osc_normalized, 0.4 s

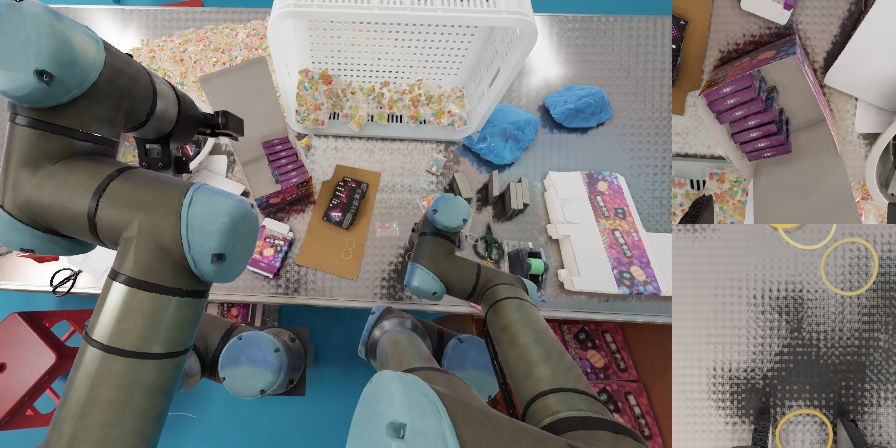R 272 -160 14, 0 0 -100, -100 8 0, 37. L 372 269 417, 46 1 -89, -2 100 0, 88. Camera 34 38 852, 37 2 -93, 1 -100 -2

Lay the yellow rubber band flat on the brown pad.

[0.000, 0.000, -0.001, 0.000, 0.000, 0.000, 0.56, 0.000, 0.000, 0.000, 0.000, 0.000, 0.000, -1.00]
